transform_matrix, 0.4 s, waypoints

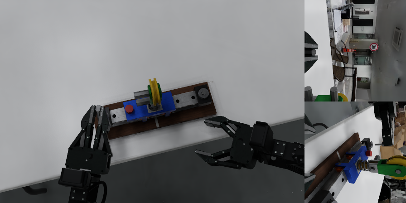R 325 -74 44, 44 79 -42, 87 -49 0, 69. L 403 149 131, 94 -33 5, -33 -95 1, 14. Camera 212 70 825, 27 -5 -96, -19 -98 0
right matrix: 0.206 0.873 0.443 0.325 0.370 -0.488 0.790 -0.074 0.906 0.002 -0.424 0.044; gripper: 0.069
left matrix: -0.045 -0.326 0.944 0.403 0.027 -0.945 -0.326 0.149 0.999 0.011 0.051 0.131; gripper: 0.014

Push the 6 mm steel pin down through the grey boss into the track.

right matrix: 0.207 0.872 0.443 0.325 0.371 -0.489 0.789 -0.074 0.905 0.002 -0.425 0.045
left matrix: -0.035 -0.334 0.942 0.402 0.021 -0.943 -0.333 0.147 0.999 0.008 0.040 0.128; gripper: 0.000
